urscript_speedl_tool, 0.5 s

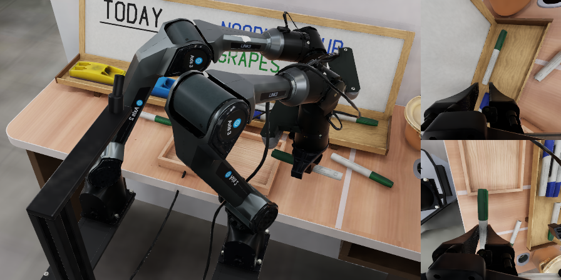R 192 670 652, 6 99 14, 43 -16 89, 16. L 261 676 863, 32 87 37, 6 37 -93, 22. Camera 765, 0 68 73, 100 0 0

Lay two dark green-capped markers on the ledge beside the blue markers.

speedl(in_tool([0.000, 0.000, 0.000, 0.00, 0.00, 0.00]), a=5) # right
rq_move(255) # right
speedl(in_tool([-0.108, -0.022, -0.033, 0.18, -0.11, -0.68]), a=5) # left
rq_move(200) # left
